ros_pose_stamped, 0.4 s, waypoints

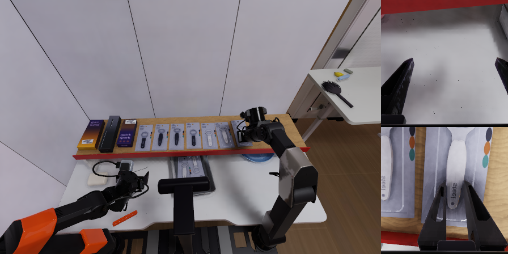R 377 -281 175, 55 5 -83, 8 -100 0, 18. L 238 209 139, 81 -8 -58, -10 -100 0, 92. Camera -106 -14 840, 64 -2 -77, -5 -100 -1
right_pose: {position: {x: 0.3772, y: -0.2810, z: 0.1750}, orientation: {x: -0.957, y: -0.040, z: -0.287, w: 0.012}}
right_gripper: {position: 0.0181}
left_pose: {position: {x: 0.2378, y: 0.2093, z: 0.1387}, orientation: {x: 0.889, y: -0.045, z: 0.455, w: 0.022}}
left_gripper: {position: 0.0917}

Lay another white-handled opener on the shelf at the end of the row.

right_pose: {position: {x: 0.3756, y: -0.2829, z: 0.1618}, orientation: {x: -0.958, y: -0.038, z: -0.283, w: 0.011}}
right_gripper: {position: 0.0324}
left_pose: {position: {x: 0.2377, y: 0.2094, z: 0.1386}, orientation: {x: 0.889, y: -0.044, z: 0.455, w: 0.022}}
left_gripper: {position: 0.0930}
